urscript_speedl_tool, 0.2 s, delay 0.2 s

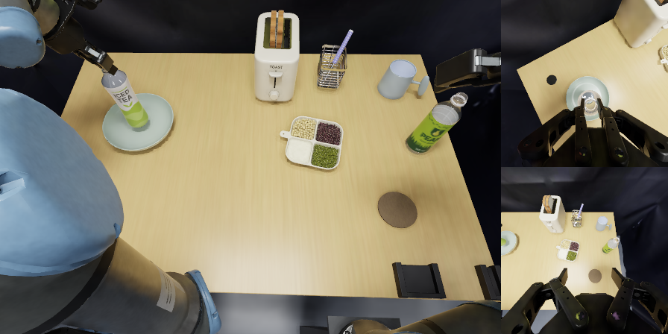R 310 318 296, 2 88 48, 100 -1 -3, 87. L -358 496 539, 18 94 29, 85 0 -53, 27. Camera 740, -2 89 46, 100 2 0

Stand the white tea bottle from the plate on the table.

speedl(in_tool([0.000, 0.000, 0.000, 0.00, 0.00, 0.00]), a=5) # right
rq_move(0) # right
speedl(in_tool([0.216, -0.058, -0.048, 0.00, 0.00, 0.00]), a=5) # left
rq_move(255) # left
